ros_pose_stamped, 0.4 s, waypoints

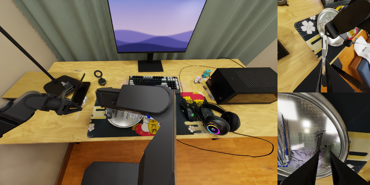R 581 7 18, 0 -1 -100, -12 99 -1, 29. L 514 146 139, 20 -55 -81, -49 -77 40, 7. Base. Camera 298 -163 594, 58 2 -81, 3 -100 0
right_pose: {position: {x: 0.5807, y: 0.0067, z: 0.0180}, orientation: {x: -0.058, y: 0.998, z: -0.007, w: 0.000}}
right_gripper: {position: 0.0292}
left_pose: {position: {x: 0.5141, y: 0.1463, z: 0.1388}, orientation: {x: 0.927, y: -0.219, z: 0.168, w: 0.255}}
left_gripper: {position: 0.0074}
base: {forward: 0.0000, left: 0.0000, turn_left: 0.000}

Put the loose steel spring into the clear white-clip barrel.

right_pose: {position: {x: 0.5820, y: 0.0079, z: 0.0180}, orientation: {x: -0.058, y: 0.998, z: -0.006, w: 0.005}}
right_gripper: {position: 0.0298}
left_gripper: {position: 0.0000}
